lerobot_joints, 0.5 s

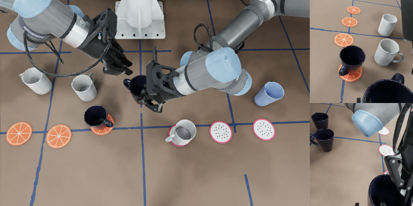R joints 41 -57 99 -48 125 -10, 472 -44 263, 11 64 -76, 99 0 14, 34. L joints -47 -141 -66 -147 -141 0, 559 -7 211, -11 -64 -76, -99 1 13, 11. Camera 836 -5 808, -40 7 -92, 6 100 5
{"right_j1.pos": 41.5, "right_j2.pos": -57.2, "right_j3.pos": 99.4, "right_j4.pos": -47.9, "right_j5.pos": 125.2, "right_j6.pos": -10.0, "right_grip.pos": 39, "left_j1.pos": -46.7, "left_j2.pos": -141.2, "left_j3.pos": -65.5, "left_j4.pos": -146.9, "left_j5.pos": -141.1, "left_j6.pos": 0.1, "left_grip.pos": 12}

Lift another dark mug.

{"right_j1.pos": 39.4, "right_j2.pos": -54.6, "right_j3.pos": 94.4, "right_j4.pos": -45.5, "right_j5.pos": 123.1, "right_j6.pos": -9.8, "right_grip.pos": 38, "left_j1.pos": -46.6, "left_j2.pos": -141.3, "left_j3.pos": -65.5, "left_j4.pos": -146.8, "left_j5.pos": -141.1, "left_j6.pos": 0.1, "left_grip.pos": 0}
